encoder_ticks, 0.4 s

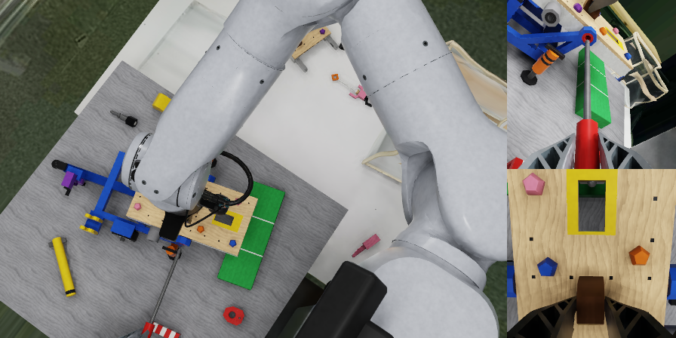R joints 12 -63 -38 -111 -15 -20 53, 308 -62 256, -1 1 -100, -25 97 2, 16. L joints 39 -22 11 -85 -75 5 -64, 248 152 236, -13 -93 -35, -68 -18 71, 15. Camera 124 22 1240, 13 -19 -97, -83 -56 0
2185,1333,1615,780,1881,1821,2650,16,2491,1800,2170,1079,1192,2104,1320,15

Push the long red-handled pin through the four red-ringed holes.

2186,1333,1615,780,1881,1821,2650,0,2491,1790,2169,1073,1190,2109,1334,0
